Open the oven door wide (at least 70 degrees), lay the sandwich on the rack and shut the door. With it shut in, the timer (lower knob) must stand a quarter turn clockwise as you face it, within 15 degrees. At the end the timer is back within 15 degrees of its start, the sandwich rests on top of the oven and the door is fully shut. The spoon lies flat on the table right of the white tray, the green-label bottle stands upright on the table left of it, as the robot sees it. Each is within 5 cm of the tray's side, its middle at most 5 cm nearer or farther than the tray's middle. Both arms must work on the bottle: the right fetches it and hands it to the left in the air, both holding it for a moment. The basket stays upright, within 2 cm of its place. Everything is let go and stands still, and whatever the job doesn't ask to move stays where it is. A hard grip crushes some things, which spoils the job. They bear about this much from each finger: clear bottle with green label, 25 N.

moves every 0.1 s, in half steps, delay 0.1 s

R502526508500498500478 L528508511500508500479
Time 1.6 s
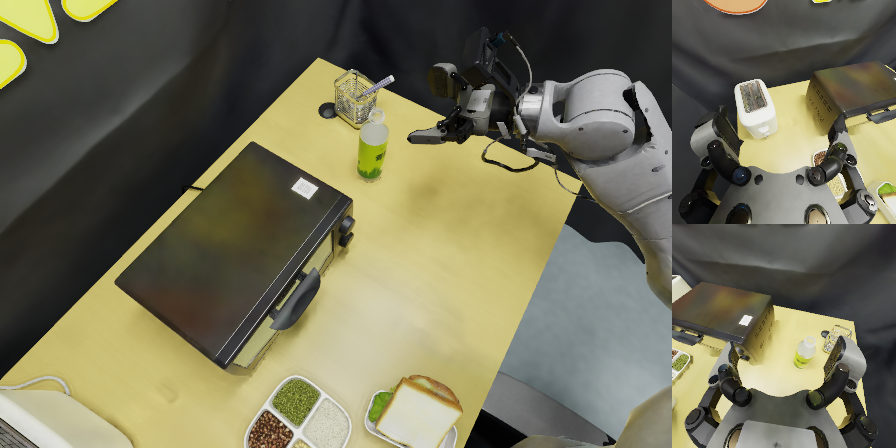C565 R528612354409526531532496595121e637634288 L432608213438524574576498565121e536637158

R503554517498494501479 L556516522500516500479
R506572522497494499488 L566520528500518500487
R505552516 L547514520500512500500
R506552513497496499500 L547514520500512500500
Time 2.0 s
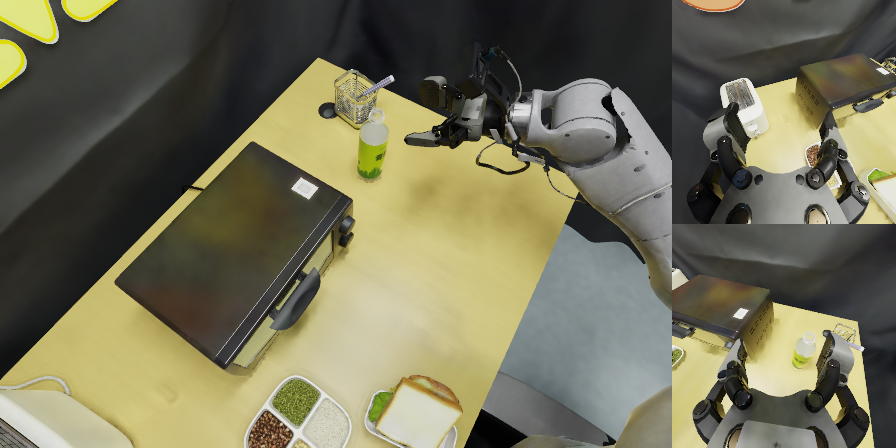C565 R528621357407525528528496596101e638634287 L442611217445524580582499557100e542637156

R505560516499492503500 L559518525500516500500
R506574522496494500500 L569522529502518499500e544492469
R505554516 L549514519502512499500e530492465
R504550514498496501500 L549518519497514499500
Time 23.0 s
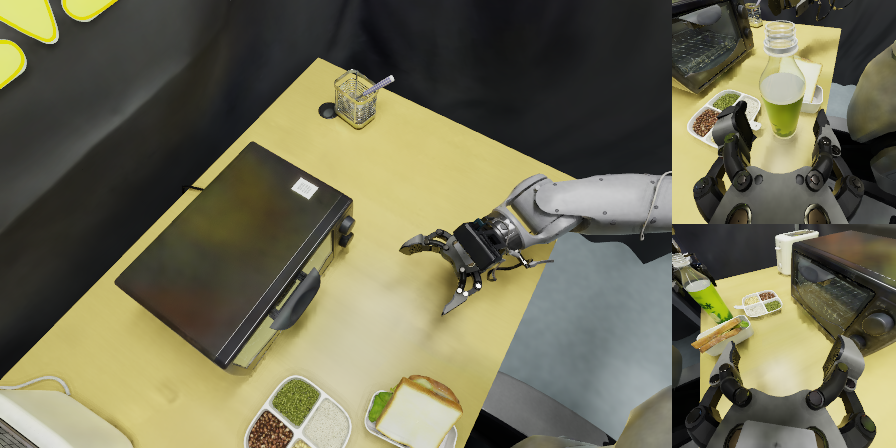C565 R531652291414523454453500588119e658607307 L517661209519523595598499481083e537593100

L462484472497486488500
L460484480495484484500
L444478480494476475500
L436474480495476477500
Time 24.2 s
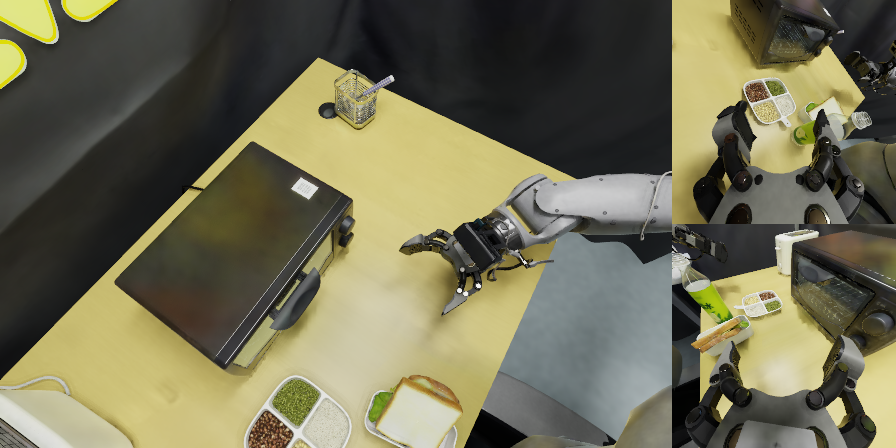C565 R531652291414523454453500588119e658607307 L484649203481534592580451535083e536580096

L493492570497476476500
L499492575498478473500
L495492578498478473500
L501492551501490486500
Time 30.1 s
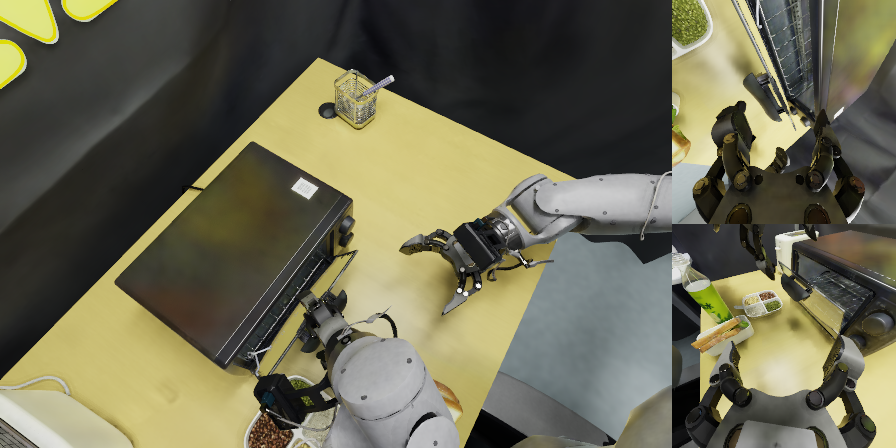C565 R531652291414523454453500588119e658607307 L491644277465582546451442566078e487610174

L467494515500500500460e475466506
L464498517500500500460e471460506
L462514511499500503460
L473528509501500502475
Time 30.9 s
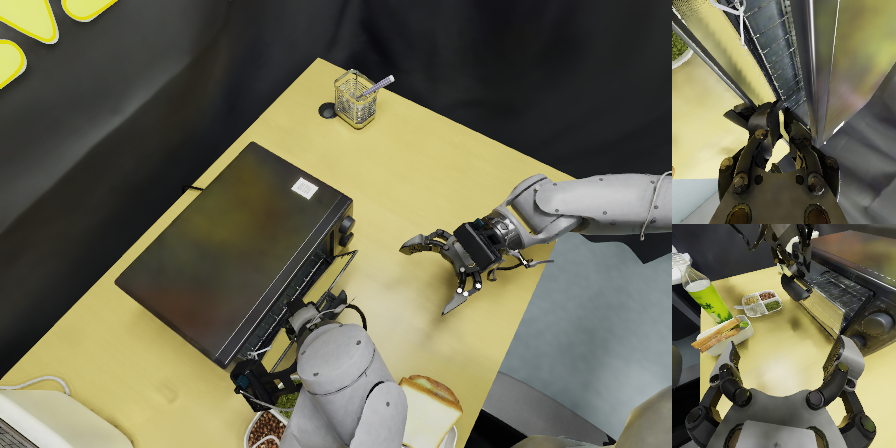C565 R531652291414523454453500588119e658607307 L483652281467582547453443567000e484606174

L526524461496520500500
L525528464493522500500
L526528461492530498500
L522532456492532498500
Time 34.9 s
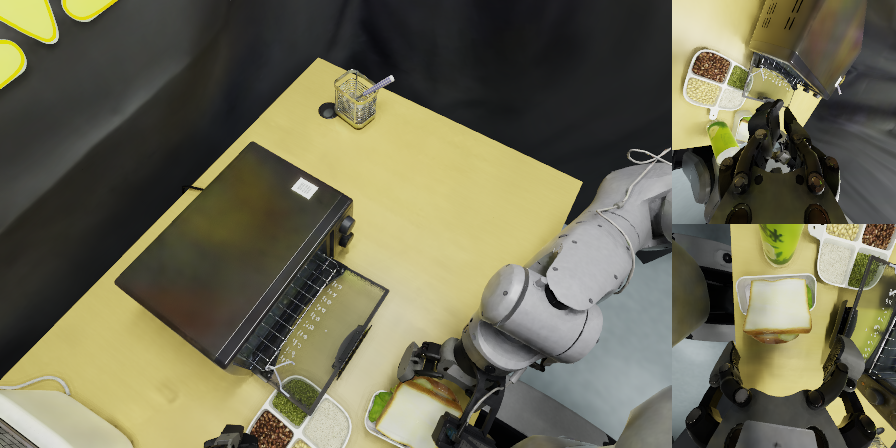C565 R537662251472591470411488544119e616623315 L469626240493575565492434575000e487568121

R497500495503498498500e470474528 L492484498
R498502504506496499500 L493484500
L493490500
Re492492507 L496494500
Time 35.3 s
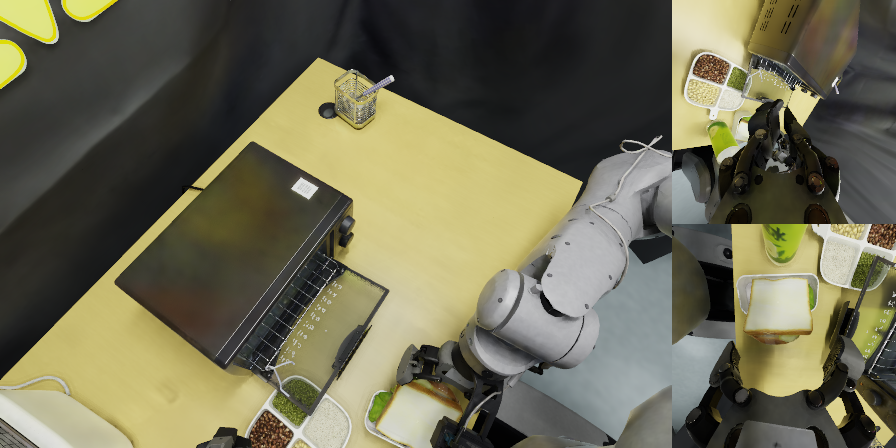C565 R537662250474592471410488543119e612620318 L468624240493575566492434574000e488567120

Re494494506 L498496501
L498496501
L498496501
L498496501
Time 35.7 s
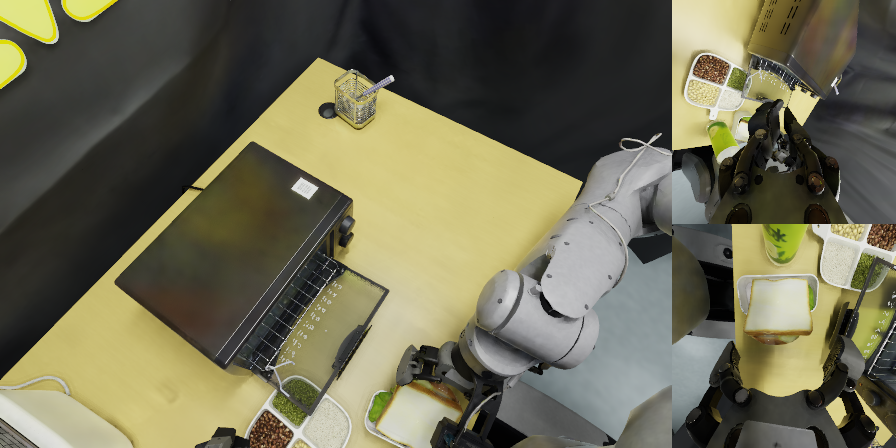C565 R537662250474592471410488542119e611620319 L467624240493575566492433574000e488567120

hold
hold
hold
hold
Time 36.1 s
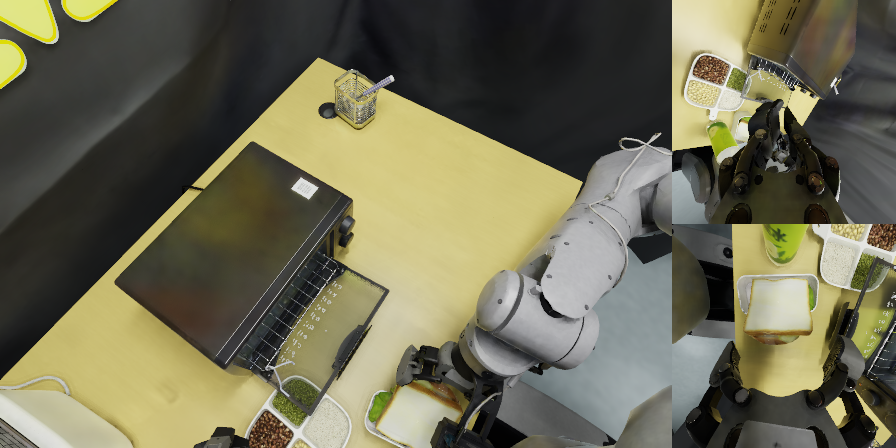C565 R537662250474592471410488542119e611620319 L467623240492575566492433574000e488567120

R502524492502502499500
R502542485
R508544479500502496500e487502498
R504532484e483494506
R496524493
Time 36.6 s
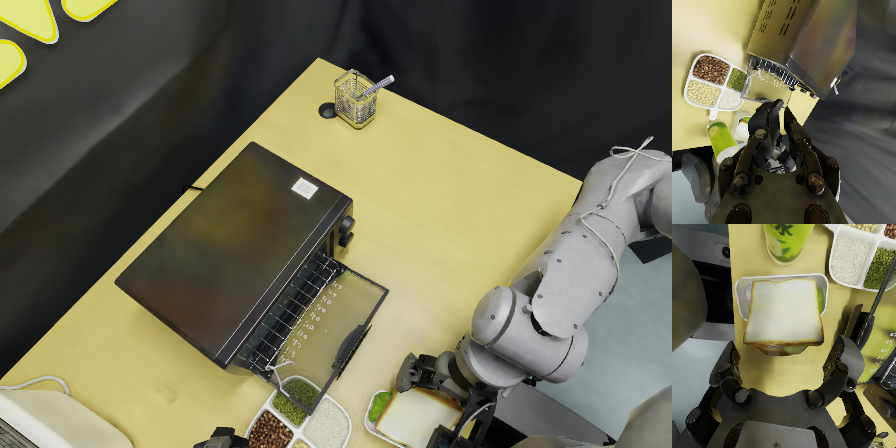C565 R538669248475593472411489544119e611621318 L467623240492575566492433574000e488567120

R494522494
R496518493
R498516492e483492506
R498514492e480490510
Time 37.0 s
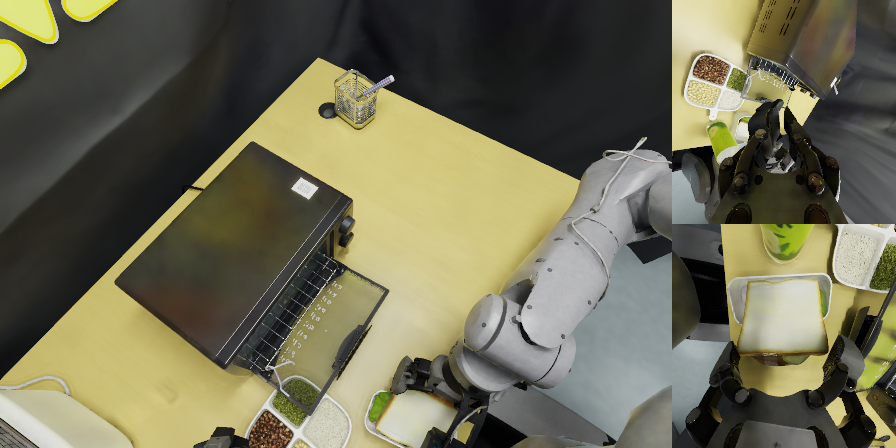C565 R537674247475593472411489544119e609621318 L467623240492575566492433574000e488567120

R496514498
R496514498
R497512495
R499506494
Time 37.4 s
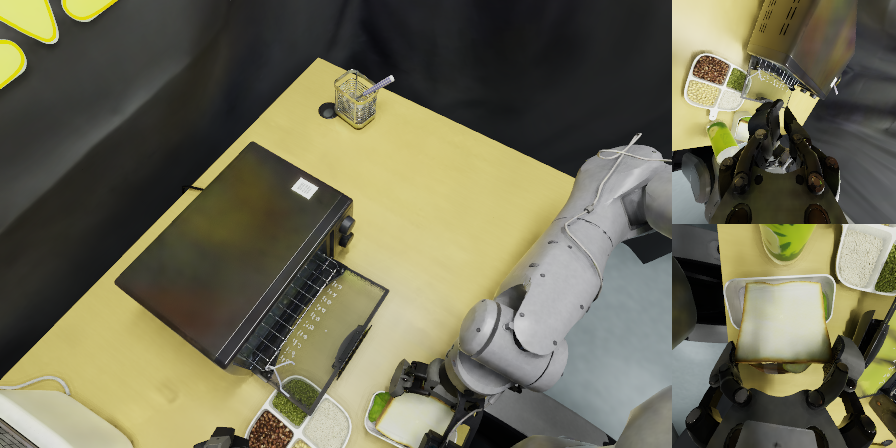C565 R536676246475593473411489544119e607620319 L467623240492575566492433574000e488567120

R501502495e490496503
Re490494503
hold
hold
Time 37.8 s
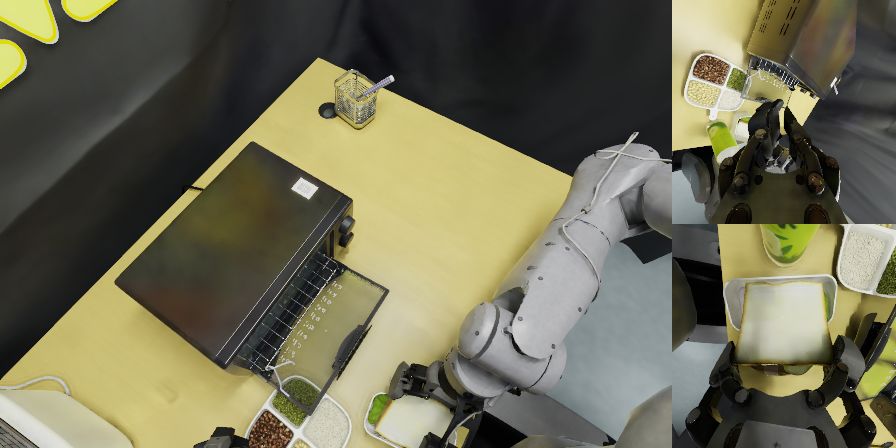C565 R536677245475593472411489544119e606619319 L467623240492575566492433574000e488567120

hold
R500500500502500499491
R500500500502500499491
R499500498500500500482
R500500500500500500482
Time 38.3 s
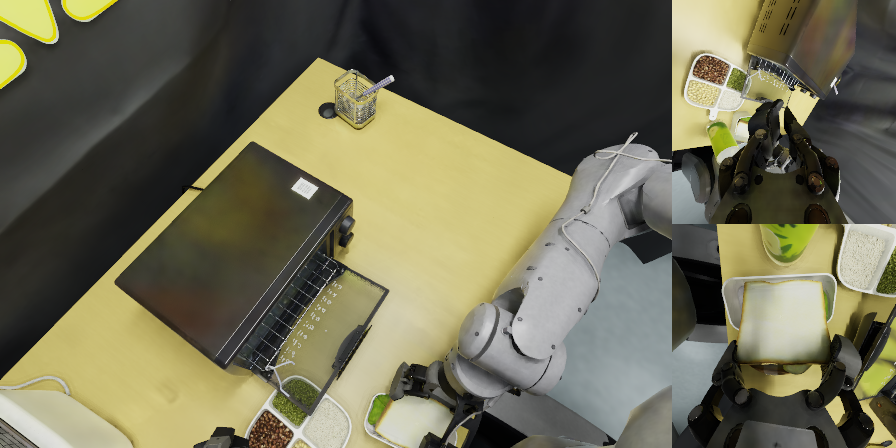C565 R536677246475593473411489544112e606619319 L467623240492575566492433574000e488567120

R500500500500500500482
R500500500500500500491
R500500500500500500491
R500474504500500500491
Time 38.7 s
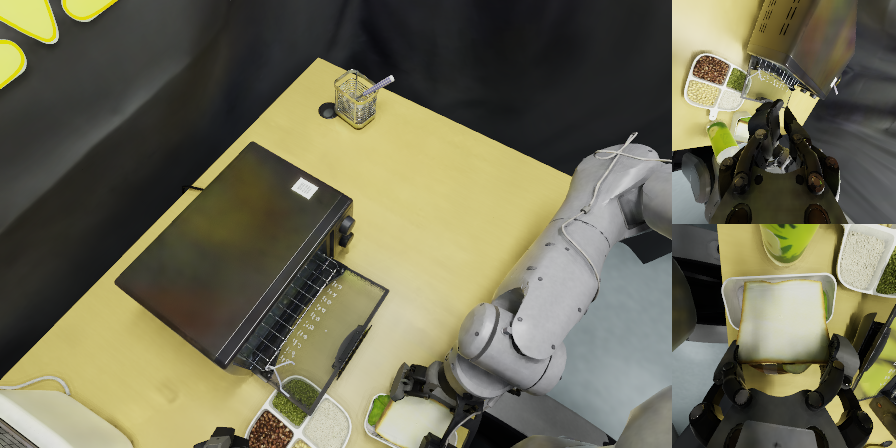C565 R536677245475593473411489544110e606619319 L467623240492575566492433574000e488567120

R498448508
R491434512
R489432513
R492458510e484474519
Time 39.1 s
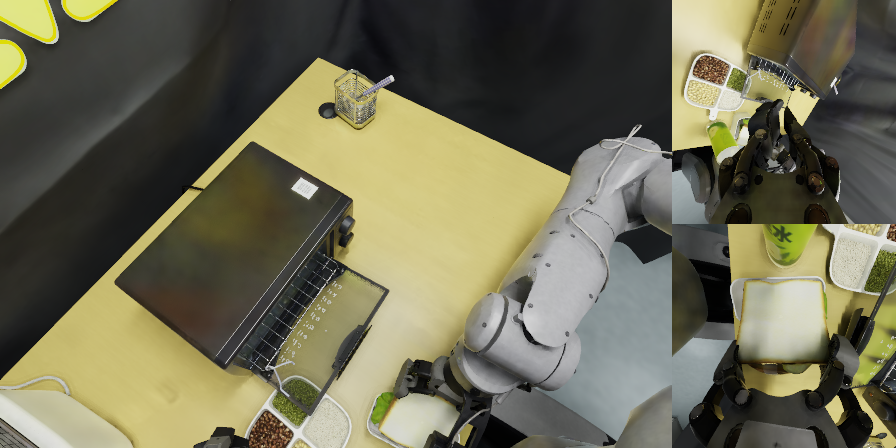C565 R536668247477593473410490544110e604617321 L467623240492575566492433574000e488567120

R491484505e488480514
R498498504
hold
hold
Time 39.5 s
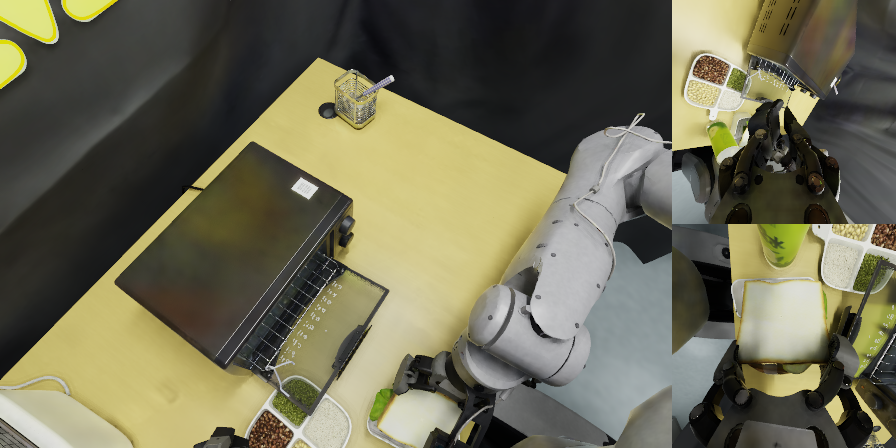C565 R535664248475593473411489544110e603614323 L467623240492575566492433574000e488567120

hold
R486498511497514507490
R471496522494530513490
R471500529492536514490
R473500528490534515490
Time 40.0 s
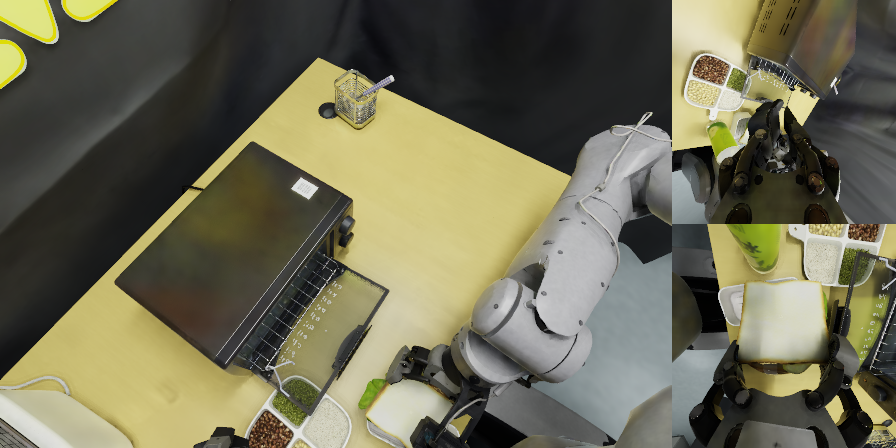C565 R531664250465590474419485556110e606614324 L467623240492575566492433574000e488567120

R473500528492534514490e531494505
R473500528492534514490e524498502
R472502527492534514490
R473502525492534514490
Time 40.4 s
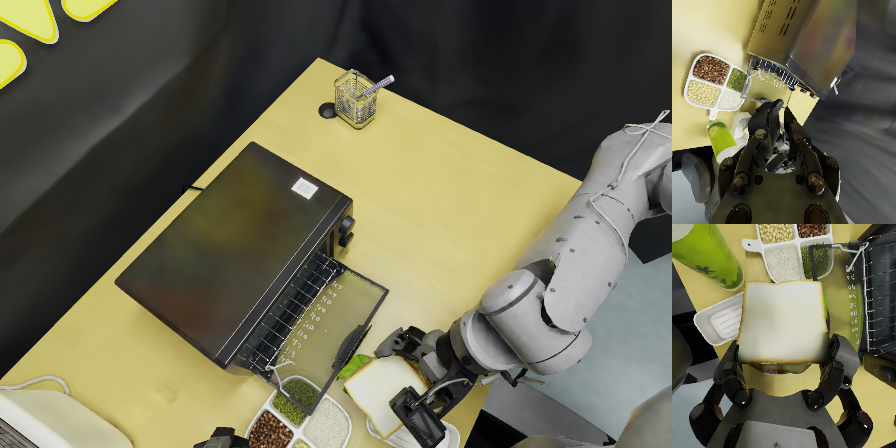C565 R524663256449584480438481576110e612614324 L467623240492575566492433574000e488567120

R472500527492534514490
R473502528492534514490
R472502527492534514490
R471502525491534512490
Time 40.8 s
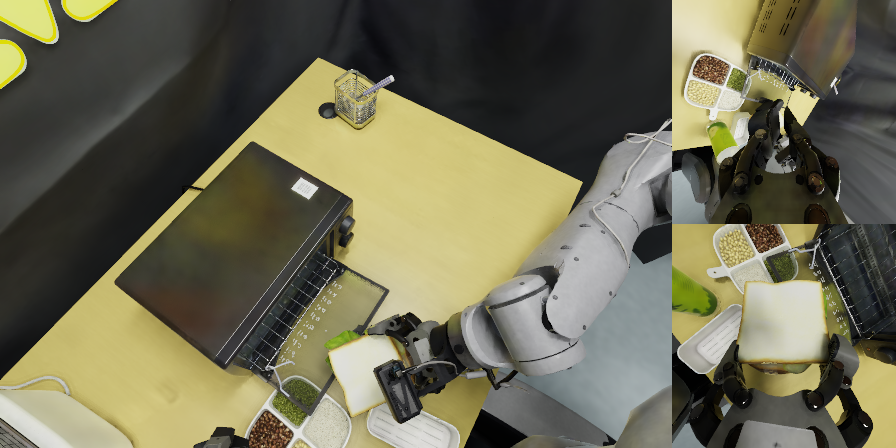C565 R517662262436576490463480590110e616616322 L467623240492575566492433574000e488567120

R470500523490534515490
R468500524490534515490
R471502522489534513490
R468500524490534515490
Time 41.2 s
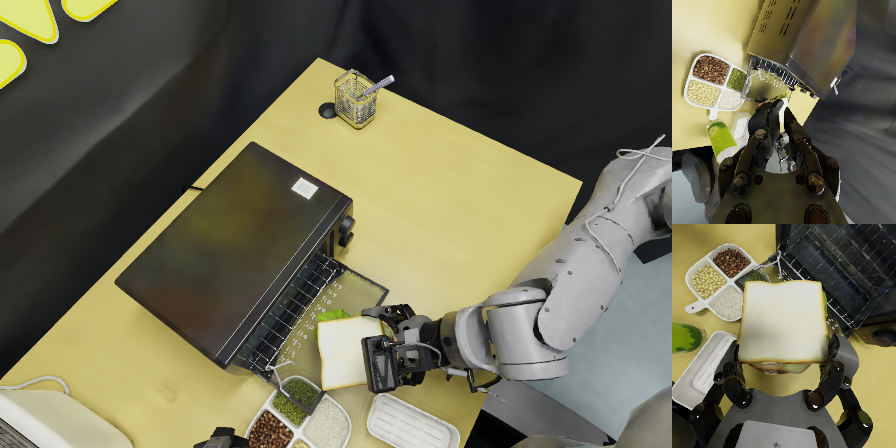C565 R510662268427568504489483598110e617621317 L467623240492575566492433574000e488567120

R470500523492534514490e505544450
R470500523492536514490e507550438
R467506522489536513490
R460510527489534513490
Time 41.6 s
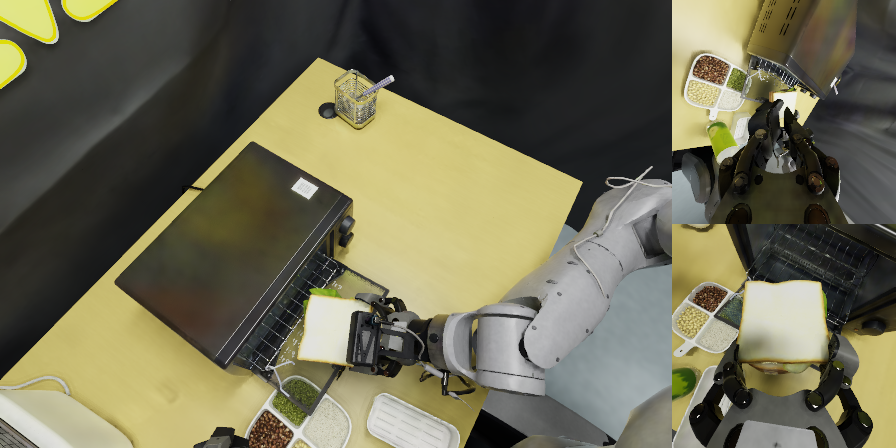C565 R503661274423560520517489598110e616629308 L467623240492575566492433574000e488567120

R449512531496532512490e480544424
R442518532500530507490e472546414
R450522526496526505490
R447516528498518504490
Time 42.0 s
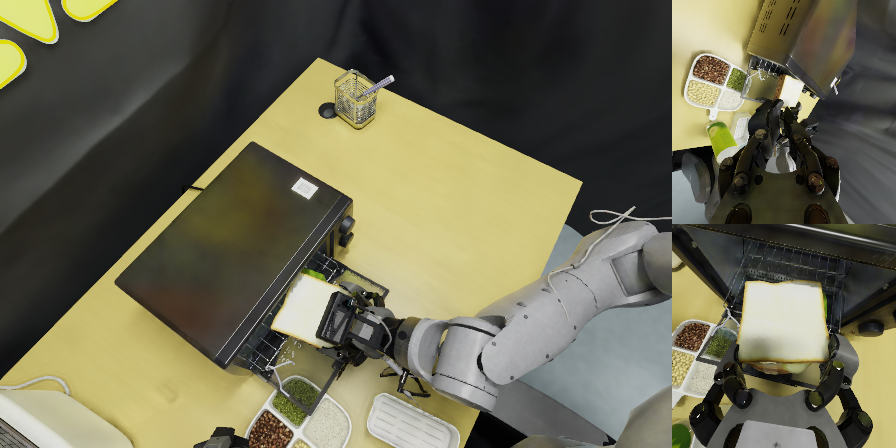C565 R493664282424554536539493592110e611636295 L467623240492575566492433574000e488567120

R447512532501512502490e467518445
R451506532501508502490e474518441
R464510522497508502490
R474508516498506501490
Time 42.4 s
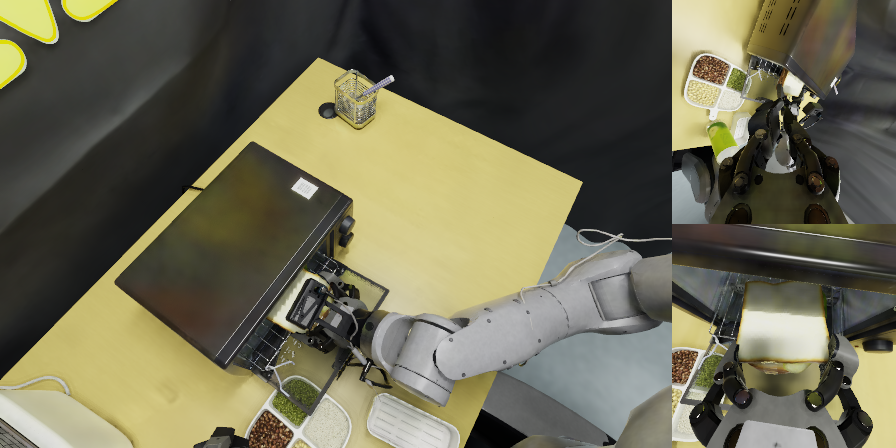C565 R483666288426553542546494588110e605639285 L467623240492575566492433574000e488567120

R479508512e489506467
R481508511e493508462
R489516509
R491514508
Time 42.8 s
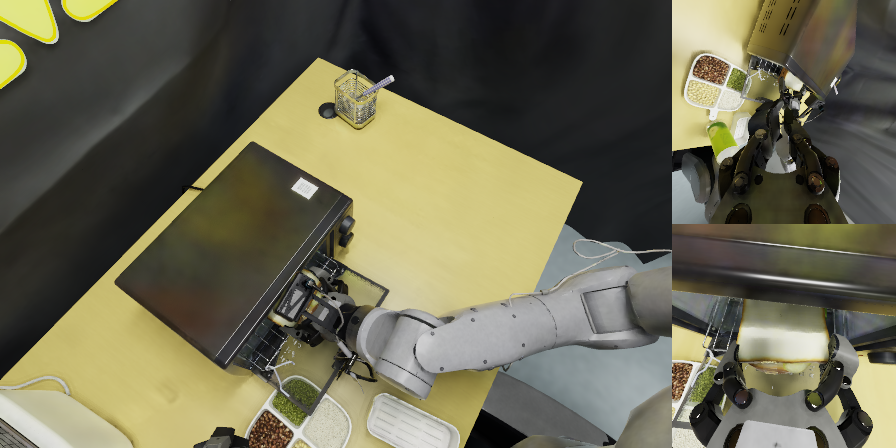C565 R479668290427553543547494588110e602640280 L467623240492575566492433574000e488567120

R491510508
R489506509e495502480
R489506509e494504475
R493510504
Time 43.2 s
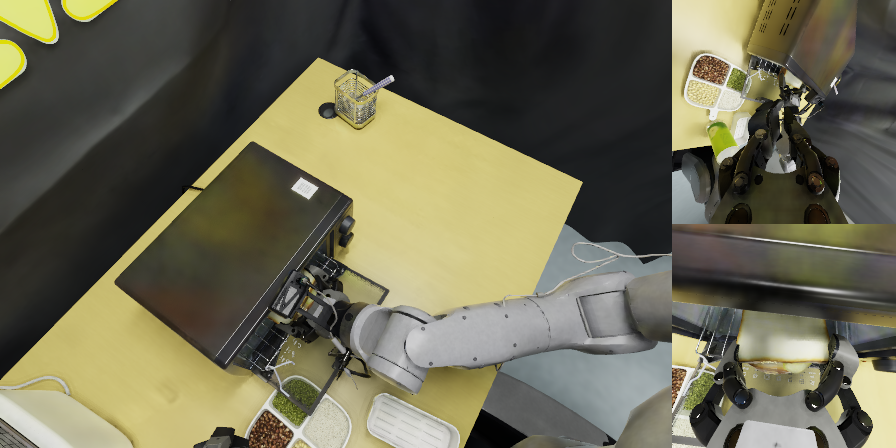C565 R476669292427552543547494588109e601641278 L467623240492575566492433574000e488567120

R498506501
hold
hold
hold
R501502502500500500514
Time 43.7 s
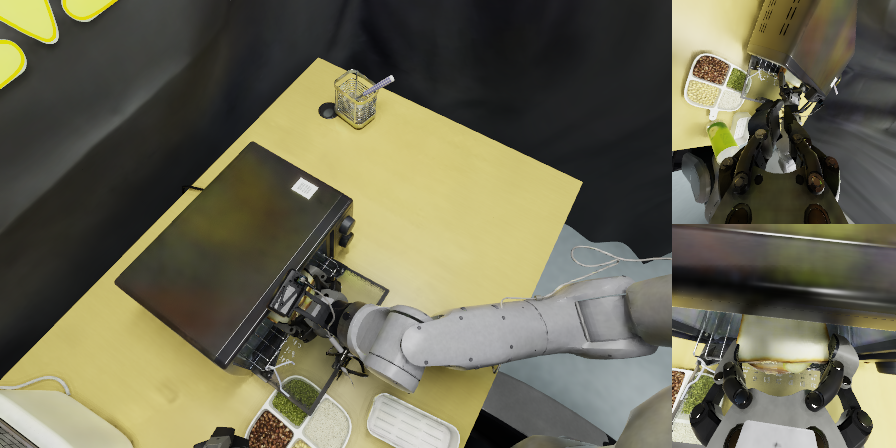C565 R476670292427553543548494588109e600641276 L467623240492575566492433574000e488567120

R501502502500500500512
R500502500500500500508
hold
hold
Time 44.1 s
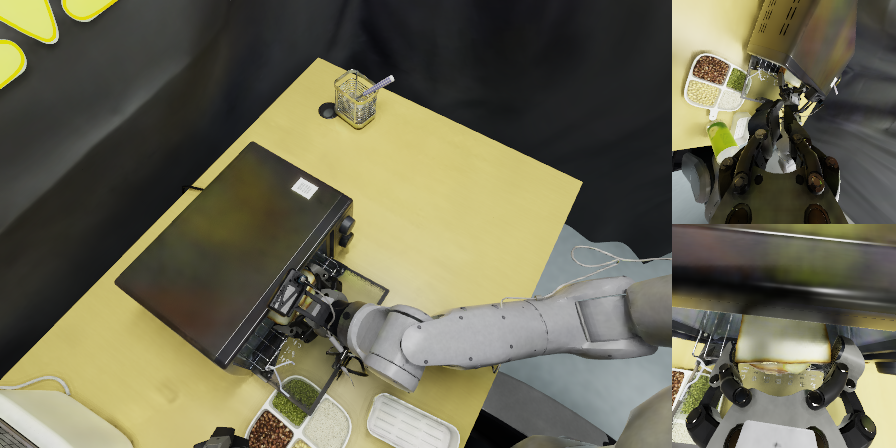C565 R476670292427553543548494588119e601641276 L467623240492575566492433574000e488567120

hold
hold
R535474481
R568448461497502499500
R563462462492500502500
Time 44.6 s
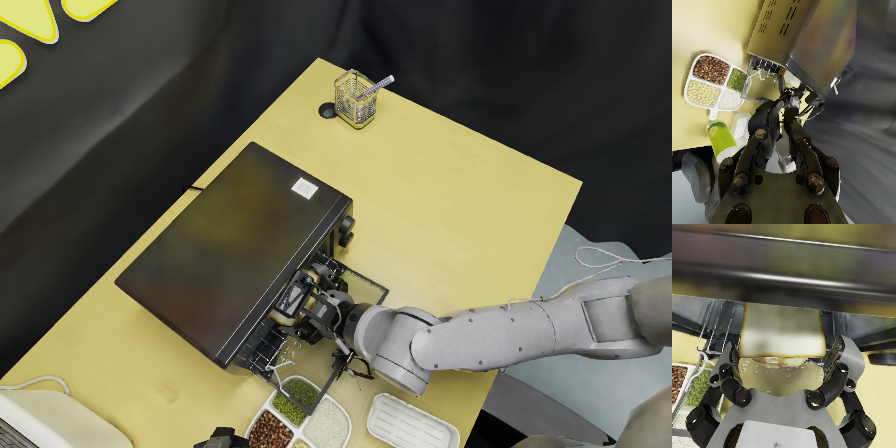C565 R480667290428553544549494587119e604641276 L467623240492575566492433574000e488567120

R546488475490498503500e551504472
R537502487492500502500e542504465
R529502490492502502500
R522500489494502501500
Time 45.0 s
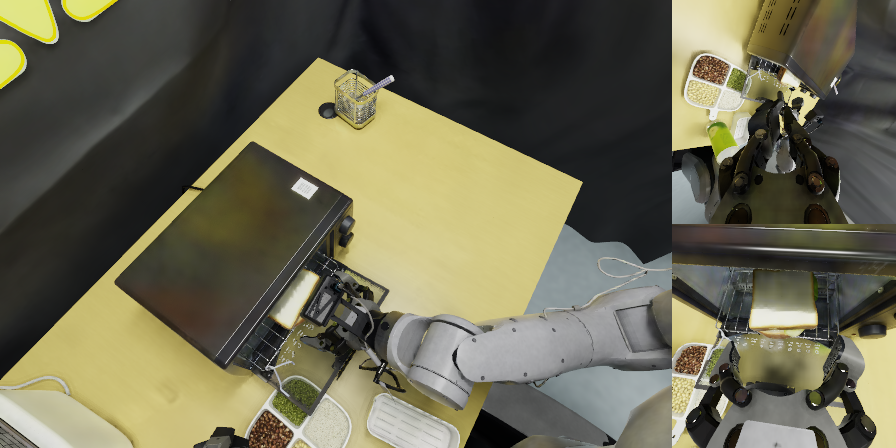C565 R489664285426554541548500588119e613642272 L467623240492575566492433574000e488567120

R517498494
R516498495497500499500
R516500495496500500500e517500478
R516500495e518500475
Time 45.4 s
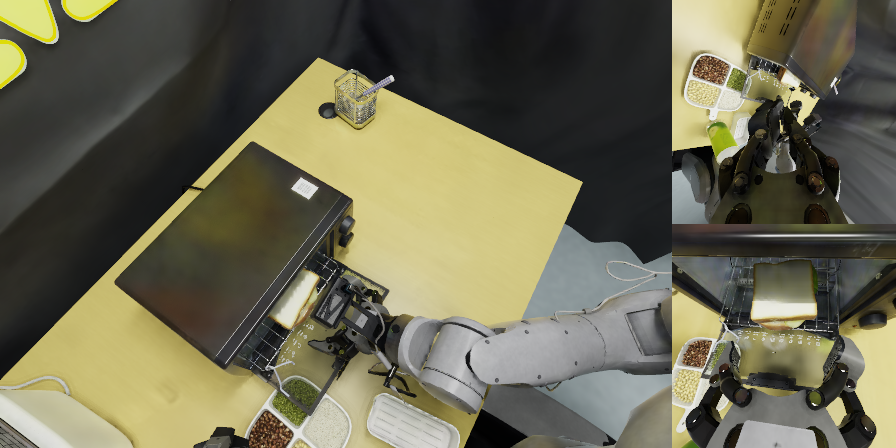C565 R493663284426555539549502587119e616642271 L467623240492575566492433574000e488567120

R516500495496502500500
R508498498
hold
hold
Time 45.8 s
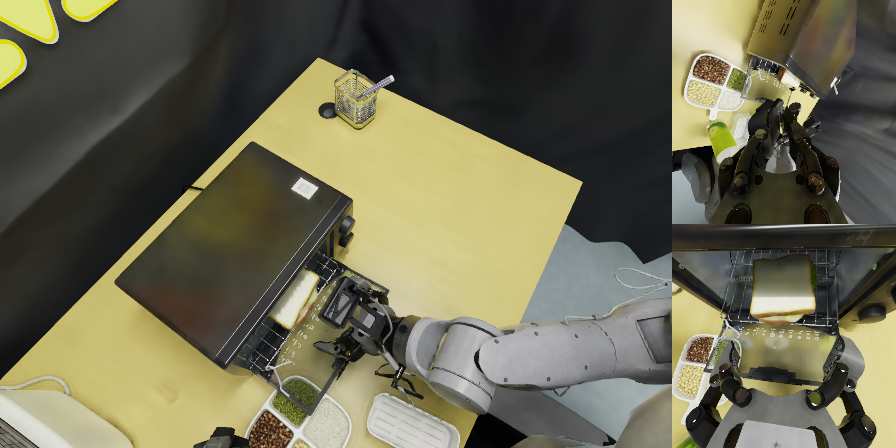C565 R495663283426555539549504587119e619642268 L467623240492575566492433574000e488567120

hold
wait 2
R529506490489502502460
R556510480480502505460
R570516476477504505460
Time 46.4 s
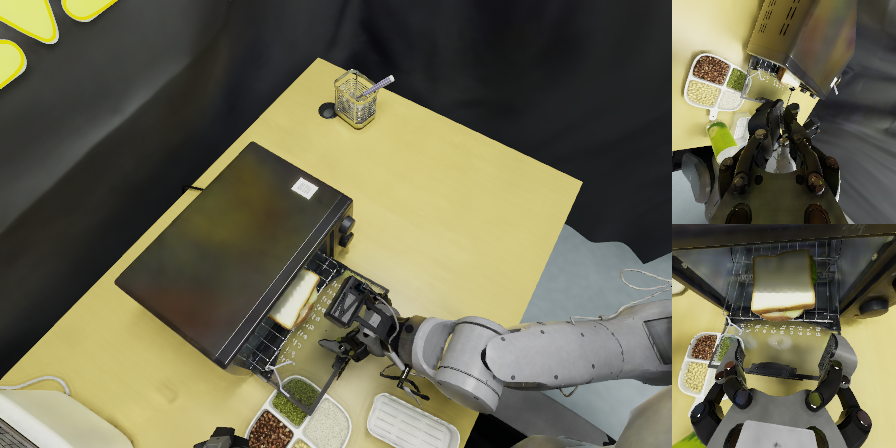C565 R498663282426556536549510586097e623641267 L467623240492575566492433574000e488567120

R547512488487502501460
R547514488485502502460
R557514486476504507460e570472469
R560518487479504504460e567470469
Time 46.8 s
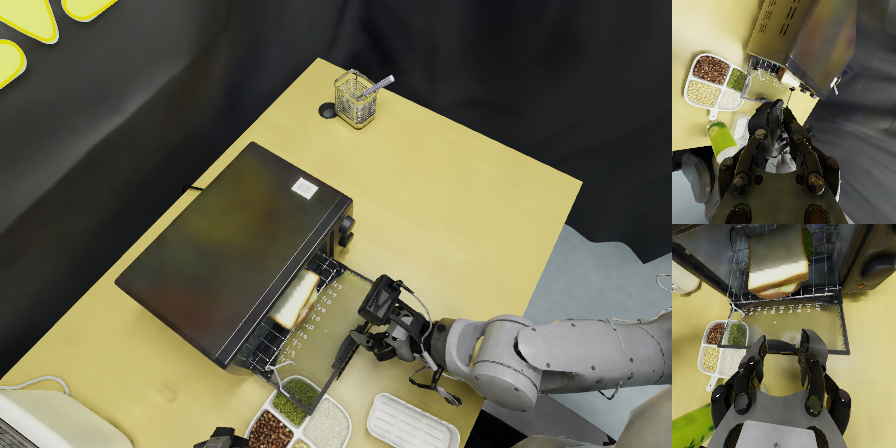C565 R509666278424558529550524583038e635638264 L467623240492575566492433574000e488567120

R556520496474504504469
R555520497467504508487
R549524512466506506500
R537526519465506505500
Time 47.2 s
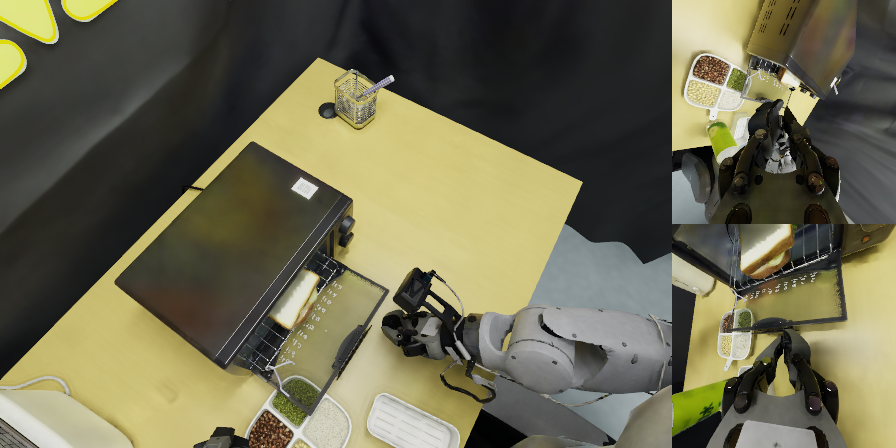C565 R519669276421559518550545574000e648632259 L467623240492575566492433574000e488567120

R526522531466508506500
R521522531467508508500
R520524533466506506500
R519526531466506506500
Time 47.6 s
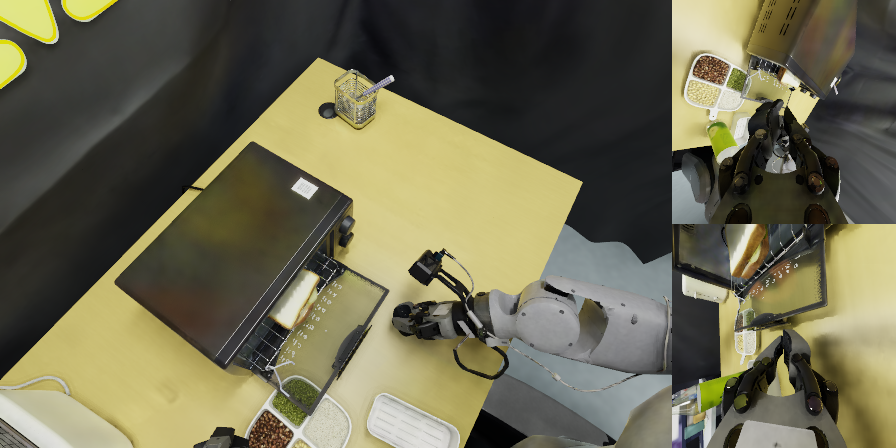C565 R524673281418557505549565558000e652628257 L467623240492575566492433574000e488567120

R516524535466508506500
R519526531466506506500
R515524533467506508500
R515524533466506506500
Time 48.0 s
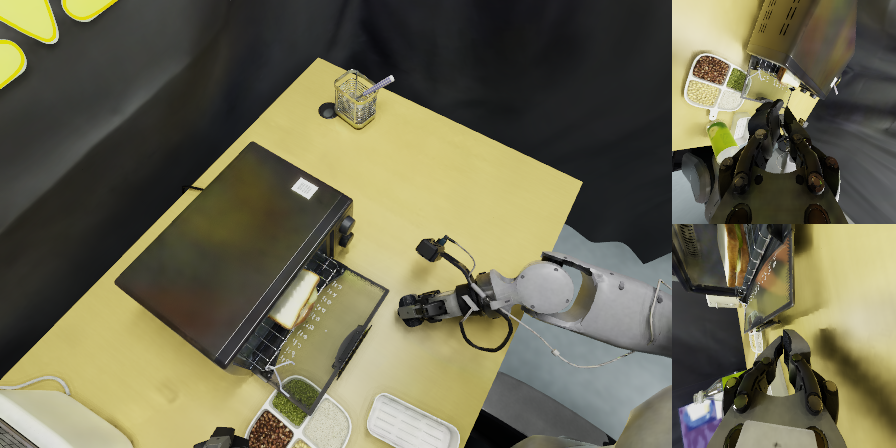C565 R528677286415552493546581536000e651629257 L467623240492575566492433574000e488567120

R515524533465506507500
R513524534465506507500
R482526520477506505500
R448524506488504503500
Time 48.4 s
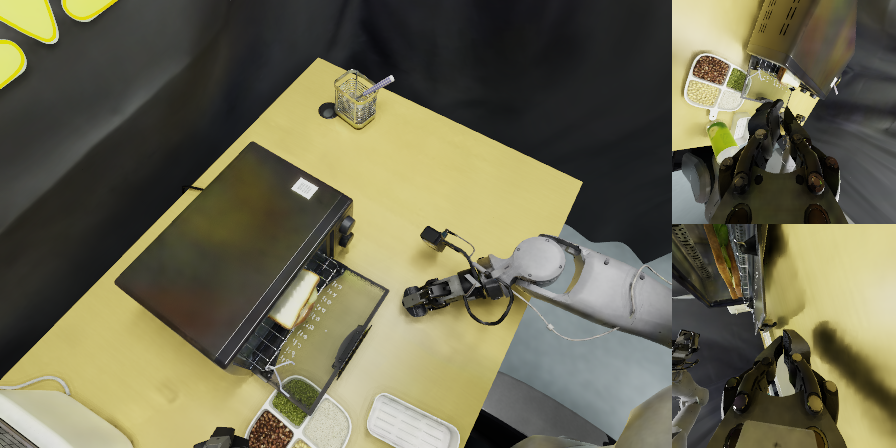C565 R530682292412545484543589513000e648631259 L467623240492575566492433574000e488567120

R427508491492502502500
R423498488
R450494491
R469452503499512498500
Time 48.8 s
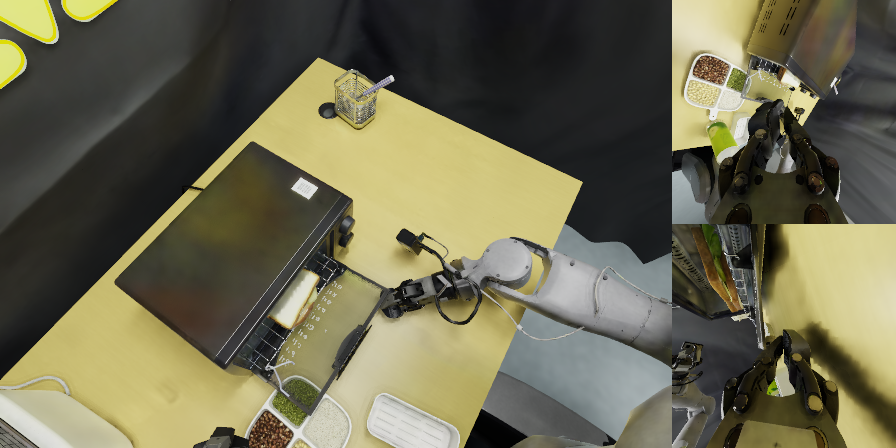C565 R518685291412544483543590508000e639636260 L467623240492575566492433574000e488567120

R465406516501524495500
R452386525503530498500
R448398527502534496500
R438412533501534495500
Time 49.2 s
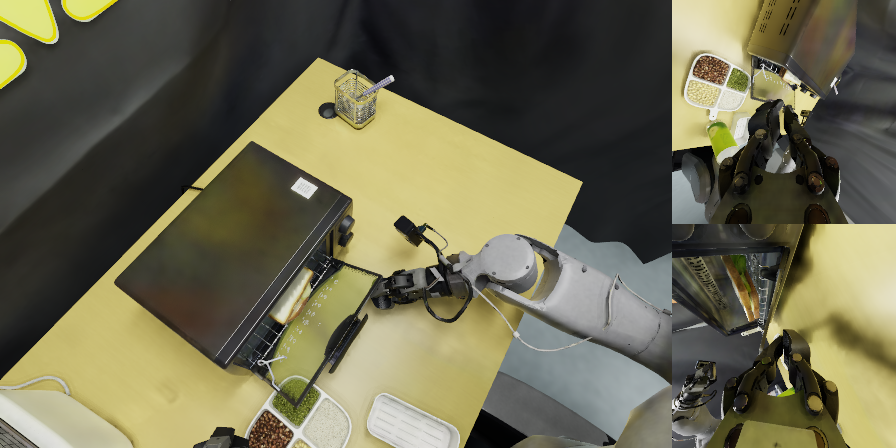C565 R513671295414551499551586500000e634637255 L467623240492575566492433574000e488567120

R426412540501534497500
R428432536500524500500
R441452526501512502500
R455474522500508500500e440506497
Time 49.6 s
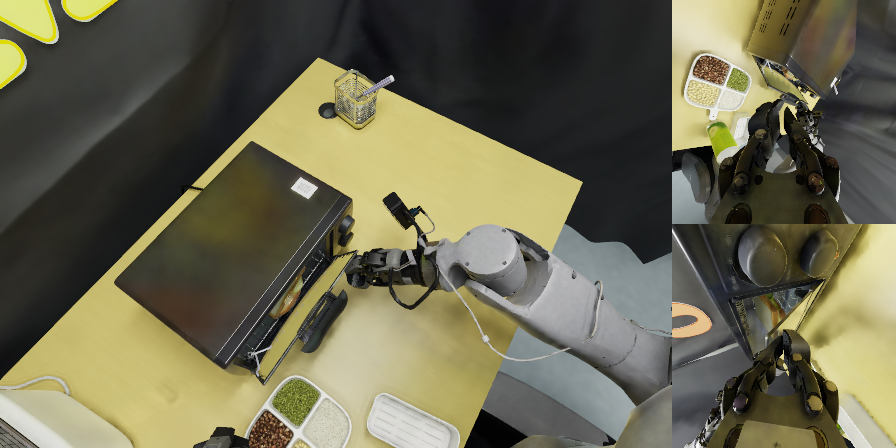C565 R501658302418555517554584489000e620640252 L467623240492575566492433574000e488567120

R464480517501506502500e449502493
R472484512498506501500
R479490512
R481492511
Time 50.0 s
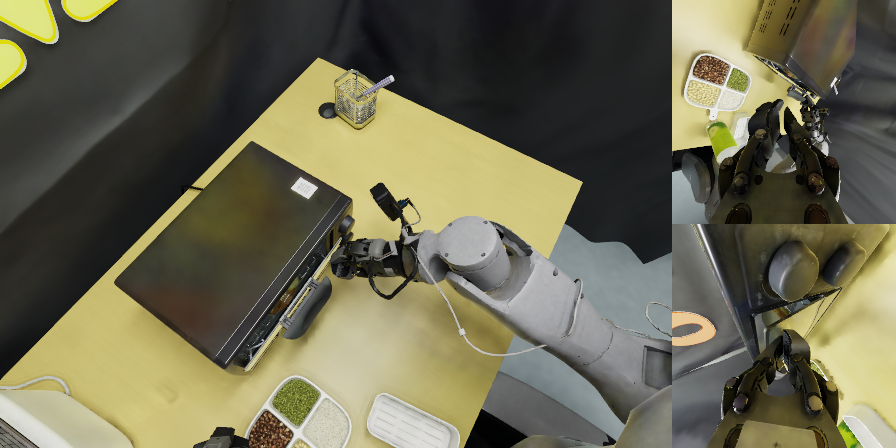C565 R495655306419555520554583487000e611641252 L467623240492575566492433574000e488567120

R483494510
R485496509
R485496509
R485498509
